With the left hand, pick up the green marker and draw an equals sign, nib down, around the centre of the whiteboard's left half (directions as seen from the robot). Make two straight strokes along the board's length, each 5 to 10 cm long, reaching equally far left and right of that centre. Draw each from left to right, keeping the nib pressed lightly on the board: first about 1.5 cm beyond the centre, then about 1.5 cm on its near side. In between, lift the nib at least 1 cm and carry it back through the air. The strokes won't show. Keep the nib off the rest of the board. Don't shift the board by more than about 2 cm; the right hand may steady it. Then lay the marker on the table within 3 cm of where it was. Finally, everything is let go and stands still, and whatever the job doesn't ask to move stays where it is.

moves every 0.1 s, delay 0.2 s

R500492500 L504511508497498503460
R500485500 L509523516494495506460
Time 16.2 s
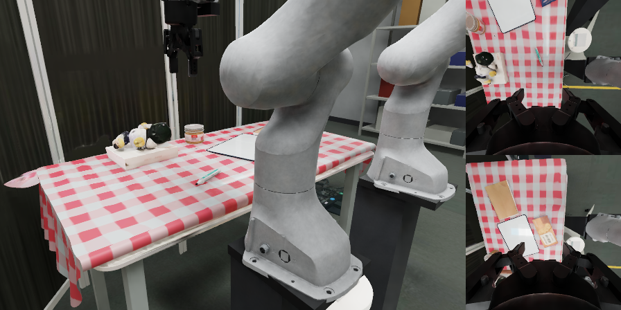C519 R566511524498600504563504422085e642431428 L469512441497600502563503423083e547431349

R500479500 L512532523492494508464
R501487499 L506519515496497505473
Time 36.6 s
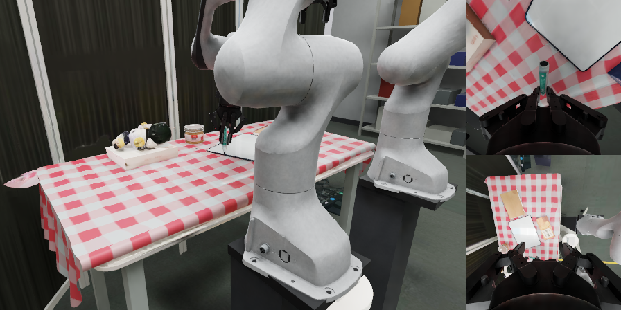C519 R567476524498600504563504422085e642430429 L492569487488597478599514506014e512431412

L487505470487514497490
L486507472488514498490
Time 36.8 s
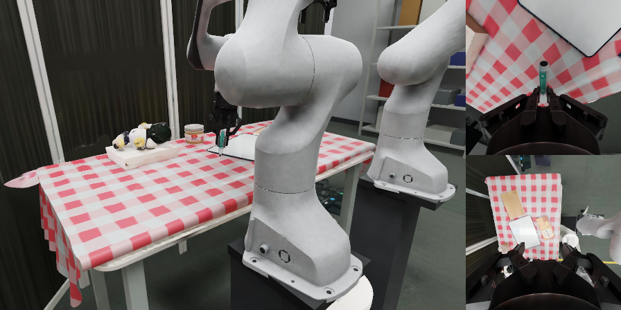C519 R567476524498600504563504422085e642430429 L489570480488595470599511494014e511431411

L485509472488514499490
L486510472487514500490
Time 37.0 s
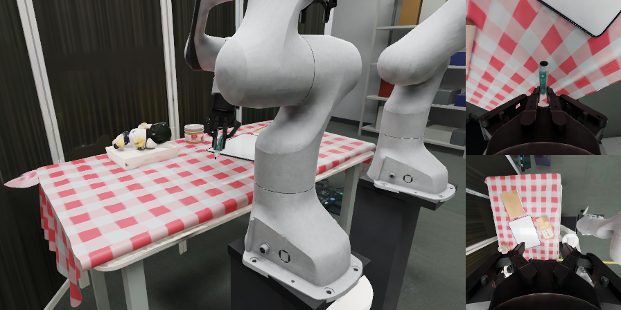C519 R567476524498600504563504422085e642430429 L486571474486592462598508483014e510431412

L486513473487514500490
L488515476488513501490
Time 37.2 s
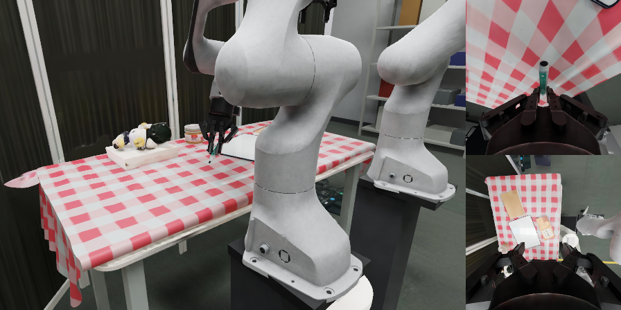C519 R567476524498600504563504422085e642430429 L483574467480586454595505469014e509433414

L493510485493507501490
L496510491495507501490
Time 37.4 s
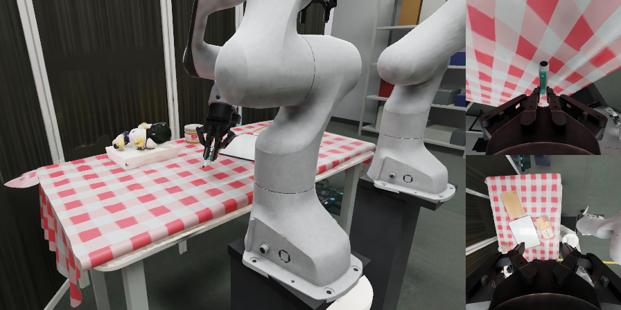C519 R567476524498600504563504422085e642430429 L481577462476582449592503461014e508434417

L496511494494508501490
L496516492493507502490
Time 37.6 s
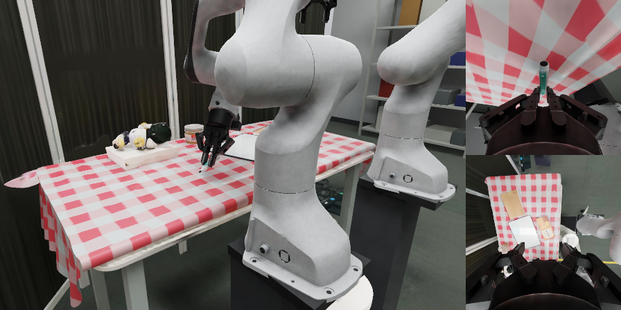C519 R567476524498600504563504422085e642430429 L480577461474581448590502457014e508435418

L497515495495505501490
L497505498498503501490
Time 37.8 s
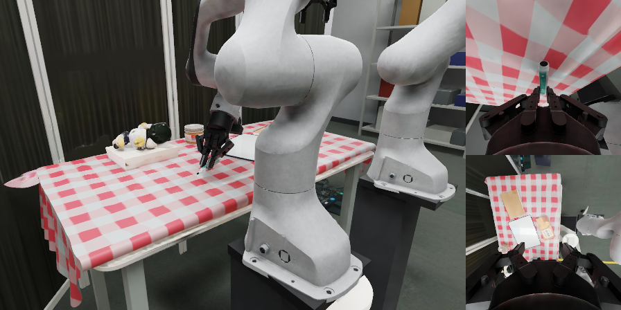C519 R567476524498600504563504422085e642430429 L479581459470578445588500452014e507437421

L498503499
L500505500
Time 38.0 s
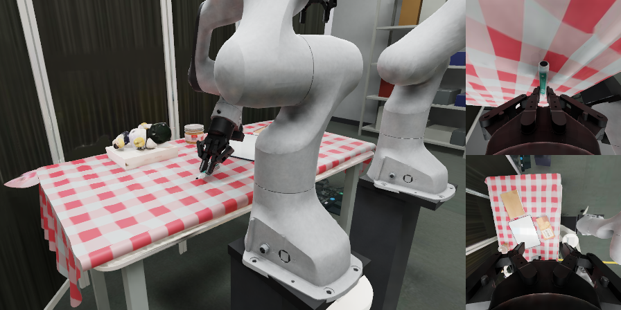C519 R567476524498600504563504422085e642430429 L479583459468577444587500450014e506439422

L500508499
L500509500
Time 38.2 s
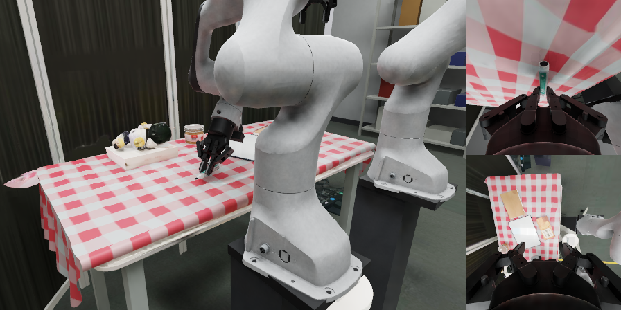C519 R567476524498600504563504422085e642430429 L479583459468577444586500450014e506439423

L499505500
L499504500
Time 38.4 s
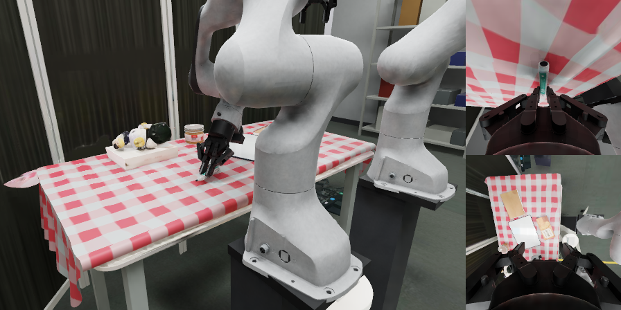C519 R567476524498600504563504422085e642430429 L479585459468577444587500450014e506440424

L500505500
L500505500
